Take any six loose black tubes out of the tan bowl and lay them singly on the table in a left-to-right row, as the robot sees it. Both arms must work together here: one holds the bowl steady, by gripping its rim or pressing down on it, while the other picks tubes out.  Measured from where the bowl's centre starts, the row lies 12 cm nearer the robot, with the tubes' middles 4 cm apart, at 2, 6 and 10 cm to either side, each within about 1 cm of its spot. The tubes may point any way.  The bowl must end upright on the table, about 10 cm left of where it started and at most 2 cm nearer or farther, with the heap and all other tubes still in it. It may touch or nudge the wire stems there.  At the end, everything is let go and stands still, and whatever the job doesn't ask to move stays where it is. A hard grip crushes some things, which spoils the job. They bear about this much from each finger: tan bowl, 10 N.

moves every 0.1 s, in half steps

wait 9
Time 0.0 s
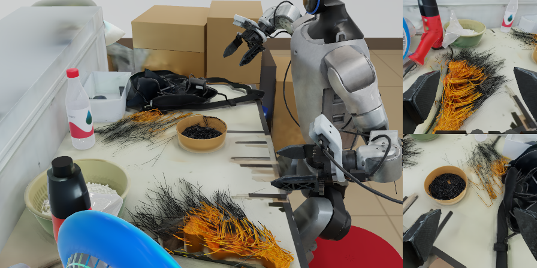C529 R523607546430559460453504588083e589599552 L533608408407524527527496596082e596618430

R498502498502496500500 L495502512500502498500
R497506494502494498500 L488504521498506498500
R493506491504492498500 L483506531498508498500
R493506491506490499500 L483506531496508496500e518490500
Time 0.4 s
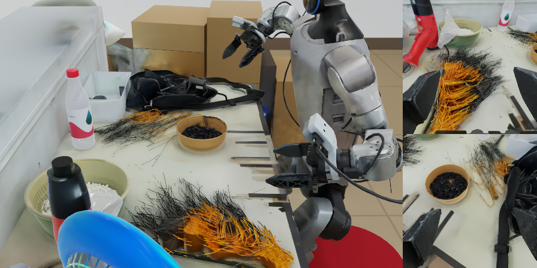C529 R522608545432560459450504587083e589599553 L531610411408526529529496596082e596618430

R493506493506490499500 L485504529498506496500e524486498
R495506493504490498500 L485500535498510498500
R495506491504490498500 L481496536498510502500
R493506491504490498500 L483500535496510500500
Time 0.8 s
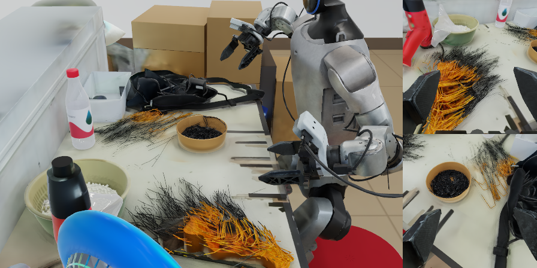C529 R521609544435562457446502584083e588598554 L529611415410529532532496595082e598617430

R493506491506490499500 L483502535498510498500
R493506493506492499500 L485504531498508498500e507494495
R493506493506492499500 L485504531498508496500e507494493
R493506491504490498500e497484510 L485502535498510498500
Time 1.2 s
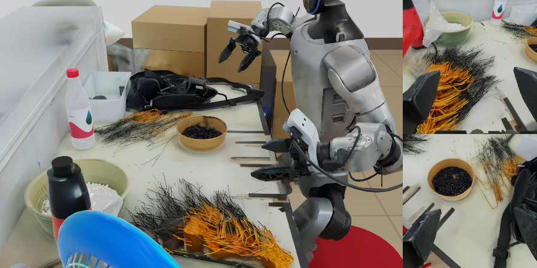C529 R520610542438564455442501582083e587597555 L527612419411531534535496594082e599616430

R493506491504490498500e497482510 L483502537498510498500
R493506489502488498500 L483504535498510498500
R493504489502490498500 L485504531496508498500
R495504491504490498500 L485504531496508498500
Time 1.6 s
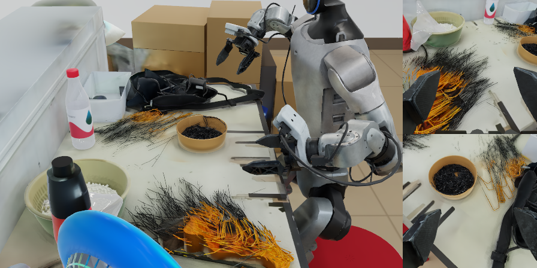C529 R519612541442567453437500578083e586595557 L524613426414532540540495591082e597617429

R495506491504492498500 L485504531496508496500
R493506491504490500500 L485504531496508496500e498494484
R491506491506490501500 L485506533496508496500e498492484
R493504493506492501500 L487504533498508498500
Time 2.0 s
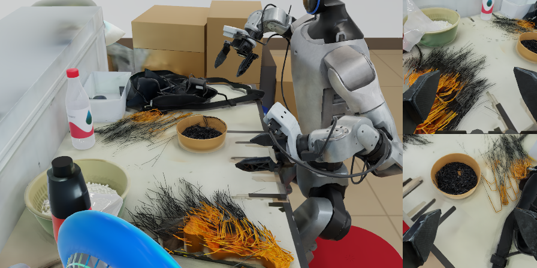C529 R519613539445568451434500575083e585594557 L521614429416536541542497590082e596616427

R493504493506492499500 L487502535500508498500
R493504493504490498500 L485502535500508498500
R491504491506490499500 L485504535498510498500
R493506491504490500500 L485506537498510496500e488494481
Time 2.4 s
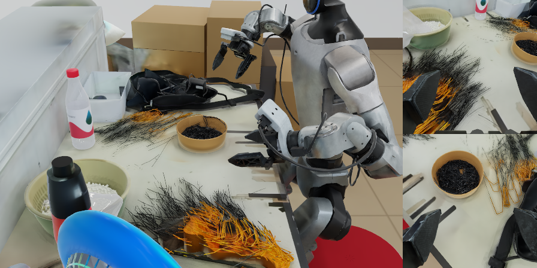C529 R517614538449570450429499571083e582593559 L518615435418537544546496589082e593617425

R493504491504492500500 L487506531498508496500e490492479
R493504493504492500500 L487502535500510498500
R493504493506490499500 L487502535500510498500
R491504493506490499500 L485502537498510498500
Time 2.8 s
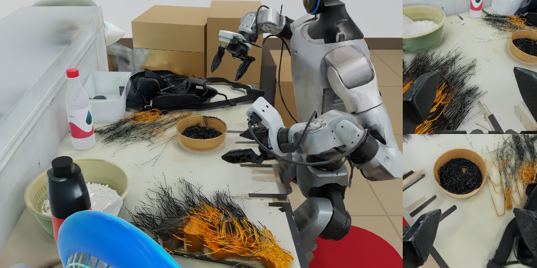C529 R516615536453572449426498567083e580592559 L515616440421539547550496587082e590616422

R491504491506490501500 L487506537498510496500
R493504491504490500500 L489506533498508496500
R493504493504490500500 L489504533498508498495e482494482
R491504493504490500500 L489502535498510498495e478494482
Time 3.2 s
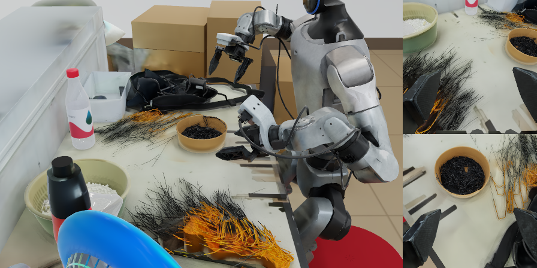C529 R515617535456573448422498563083e578591560 L513617445424542549553496585080e586617420

R491504493506490501500 L488502539500512498495
R491504491506490501500 L485504535500508498495
R493502491504492500500 L487508529498508496495
R493502493504492498500 L487508529498508496495
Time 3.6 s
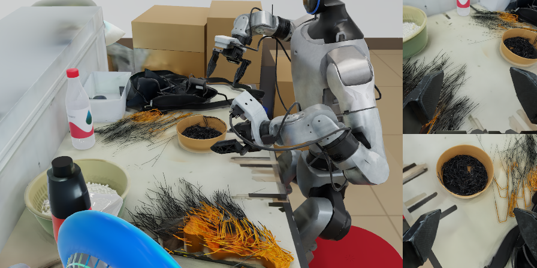C529 R514618533460575447419497558083e576591561 L510618450427543553557496582073e581617419

R491504493506490501500e485486507 L487508529499508494495
R491504493506490501500 L487508531499508494495e467494489
R491504489504490500500 L487508533499508494495e469492487
R493502489502490500500 L489508531500508496495
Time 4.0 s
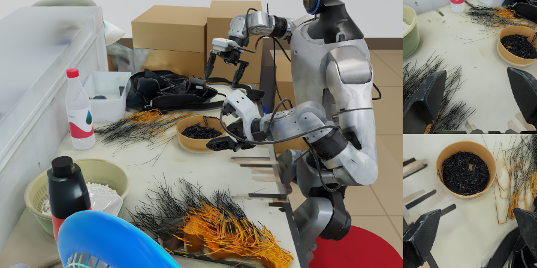C529 R513619533463577448416496554083e574589562 L508619454430546555560496580067e576616417

R491500491502490500500 L487504533502508498495
R491502491504490500500 L485504531500508498495
R491502491504490500500 L483502533498508498495
R493504491504490498500 L485506531498508496495
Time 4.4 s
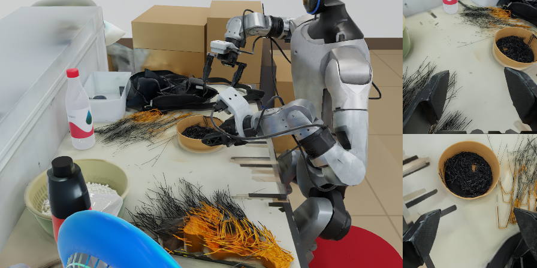C529 R512621531468578447413497549083e571588562 L505620460434547558564496577060e569617418

R491502493504492500500 L487506529498506496495e469490493
R491502491504490500500 L485506529500506496495e471488493
R491502491504490500500 L487502533500508496495
R491502491506490501500 L483500535502508498495
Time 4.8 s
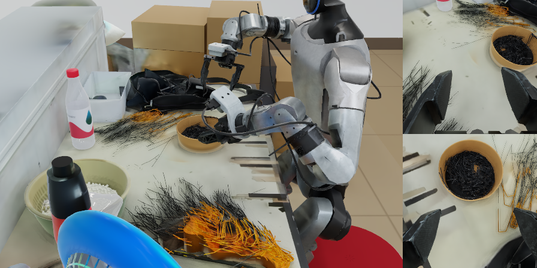C529 R511622529471580447410497544083e568587563 L503622465437550560566495575053e564615418

R491502493506490501500 L485502533500508498495
R491502493506490501500 L485504529498508498495
R491502493504490500500 L481500528498506498495
R491502493504490500500 L481502526498506498495
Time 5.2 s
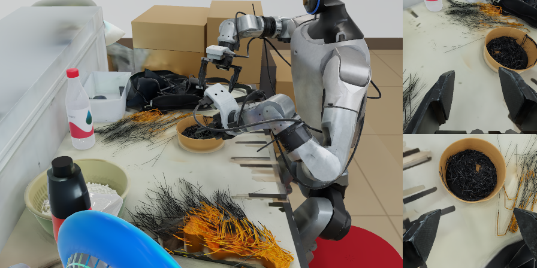C529 R510623528475581448408497539083e565586563 L501623471442552563570492571047e559615420

R491502491504490500500 L479502528498506498495e468488503
R491500491504490500500 L479502526498506500495e468486501
R491500493504490500500 L481498528500506500495
R491500493506490501500 L483498531502508500495
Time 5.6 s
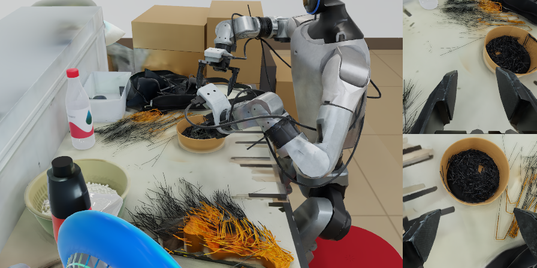C529 R509624526479583448406497534083e562586562 L498625474445555563572493569040e554614421

R491502493506490501500 L481496532500508500495
R491502493506490501500 L479494532500508500495
R491502493504490500500 L479494532500506500495
R491500493504490500500 L479498526498506500495
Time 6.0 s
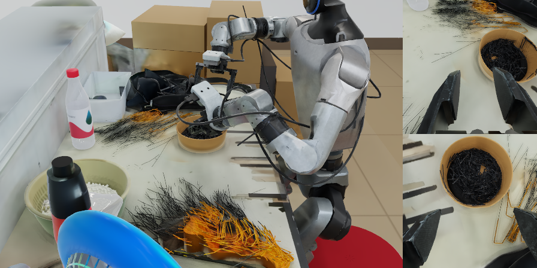C529 R508626525483584449404498529083e559586562 L496626480449556566575491566034e549613424

R491500493504490500500 L479496526498506500495
R491500493504490500500 L477496528500506502495
R491502493506490501500 L477494532500506502495
R489502493506490501500 L477496532500506502495
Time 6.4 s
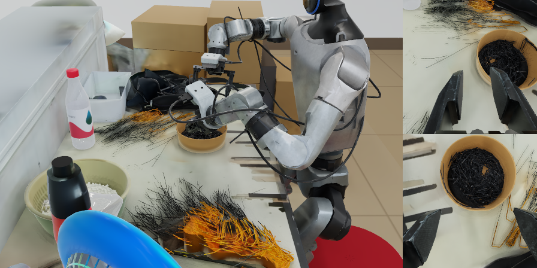C529 R507627524486586450403498524083e556586561 L494627484453558566577490563028e546612426

R491500493504492500500 L477494528500506502500
R491500491504492500500 L477494528500506502500
R491500491504490500500 L477494530500506502500
R489500491504490502500 L477494532500508502500
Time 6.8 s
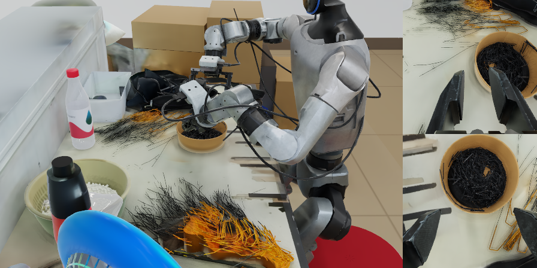C529 R506628522490587452402499519083e553586560 L491629488456560567579489561025e542610429

R489500491504490502500 L477494532502508502500
R489500491504490502500 L477494528502506504500
R487498491504490500500 L479494528500506504500
R489500493504490500500 L479494528500506504500
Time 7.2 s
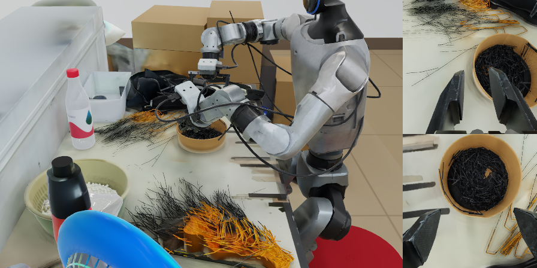C529 R505629521494588453401500513083e550587559 L489632493460561568581487558025e539609432

R489498493502492502500 L479494528500506504500
R491498493502492502500 L482494524502506502500
R489496491502492502500 L482492524502506504500
R489494493502492502500 L482488522502506504500
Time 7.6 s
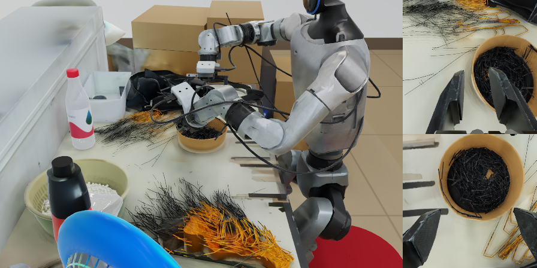C529 R505631520497589455400501508083e548587558 L487634497464563569582486555025e536608436

R490494495502494502500e488488499 L484486521501504506500
R490494495502496504500e490486499 L484486519501504506500
R491494493500496502500 L486486519501504506500
R491494491500496502500 L484484519501504506500
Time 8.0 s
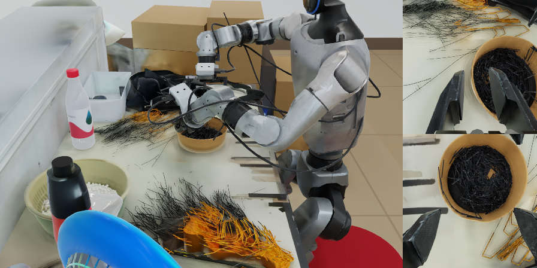C529 R505632520499590456400502506083e546586558 L486636498466563569583486554025e535607437

R489490493500496504500 L486484517502504504500
R491492493500494504500 L486484517502504504500
R491490493500494504500 L486484517503504506500
R489490493502496504500 L486482517503504506500
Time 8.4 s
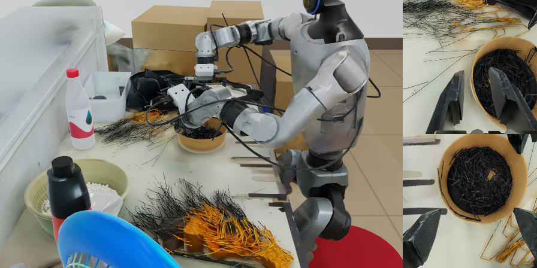C529 R504632519501590456400503503083e545587557 L486637500467564570583485553025e534606439

R489490493 L486482517501504506500
R488492495500496504500 L486482517501504506500
R490492495 L486482517501504506500
R488490495500494504500e490486499 L486482517501504506500
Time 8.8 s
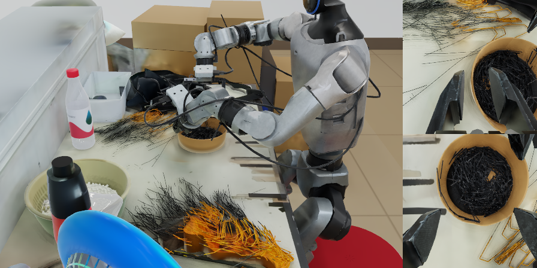C529 R504632519502590457400503502083e544587557 L485638501469564570584484552025e534606441

R489490493502496504500e488484499 L486482517501504506500
R491490493 L486482517503504506500
R493494493500496502500 L486482517503504506500
R490490495 L489480515503504506500
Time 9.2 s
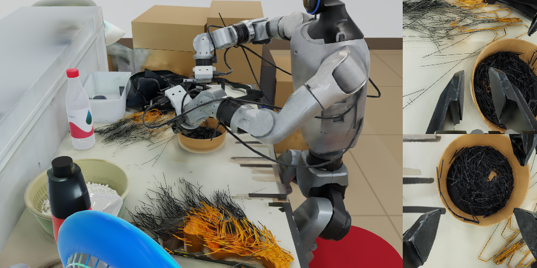C529 R504633518503591459400504500083e543585556 L484639502470564570584484551025e533605442

R488488495 L489478513501504506500
R490488495 L491476511501502508500
R490488495 L491476511501502508500
R492490495 L491476511503502508500
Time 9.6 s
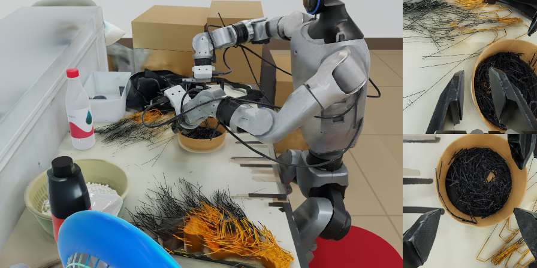C529 R503632518503591458400503499083e543585556 L484639503470564570585484551025e533605442

R494492497 L493476511503502506500
R496494498 L493480509503502506500
L495484506
L496490504
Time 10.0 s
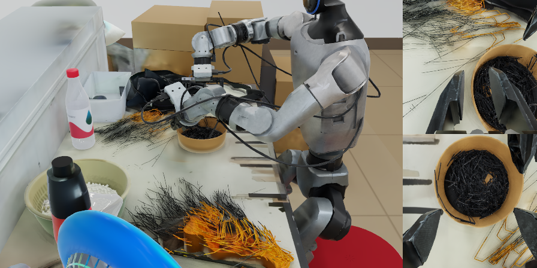C529 R502631517502591458400502499083e543585556 L483637504469563571586486550025e532604443

L498494502
hold
hold
hold
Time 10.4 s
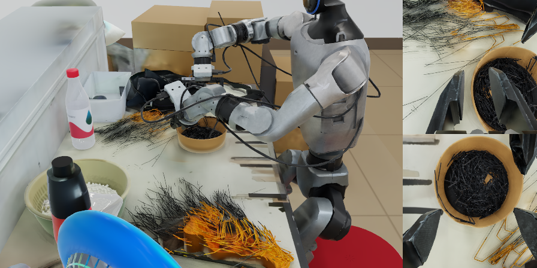C529 R502631517502591458400502499083e543585556 L483636504469563571586486550025e532604443

R499504490496510502460 L500508500
R498508478494520501460 L500518500
R499510472492526501460 L500524500
R501510470490526501460 L502532498
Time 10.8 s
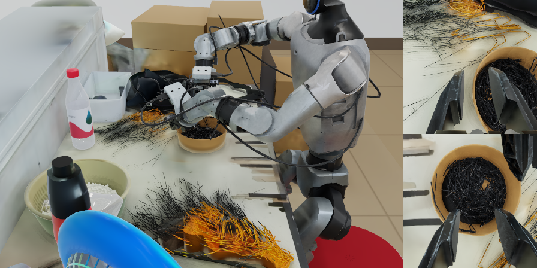C529 R502632514496589455400500509029e543587556 L483638504468562572586487550025e533605443

R501510470490528501470 L504532498
R499508470490526501487 L504530498
R499508470492526501500 L504530498
R501512472492526501500 L504532498
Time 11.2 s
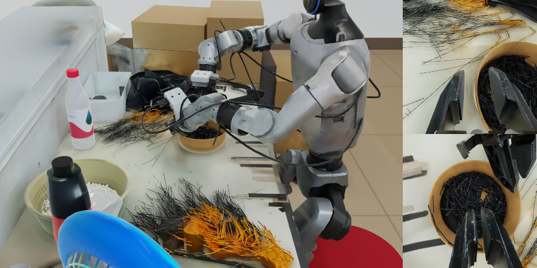C529 R501634508487586451403500525006e543592554 L483641504468562572586487550025e534606444

R501512472492526501500 L504532498
R500510474492526501500 L504524498498500498495
R500510474492526501500 L506516499498500498495
R502510476494524501500 L506510499498502498495
